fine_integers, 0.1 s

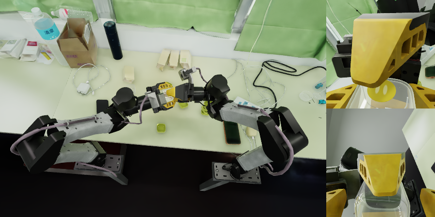R 228 20 261, -10 99 7, 46 11 -88, 79. L 228 7 258, 40 -91 6, -79 -38 -48, 48. Camera -161 25 852, 48 1 -88, 7 -100 2
22791,1976,26085,-14387,-4410,-3098,7868,22773,703,25821,12683,-13847,18950,4807

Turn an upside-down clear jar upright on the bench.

22862,-223,25929,-14377,-4460,-3082,7870,21980,3062,25552,13190,-13990,18641,3719
